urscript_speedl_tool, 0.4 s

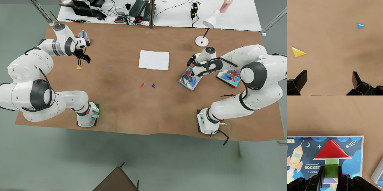R 462 1117 574, 0 100 -1, 60 0 80, 28. L -491 944 607, 0 100 0, 91 0 -42, 88. Camera 1172, 0 95 31, 100 0 0

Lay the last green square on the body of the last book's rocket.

speedl(in_tool([-0.001, 0.000, 0.002, 0.00, 0.00, 0.00]), a=5) # right
rq_move(255) # right
speedl(in_tool([0.000, 0.000, 0.000, 0.00, 0.00, 0.00]), a=5) # left
rq_move(0) # left
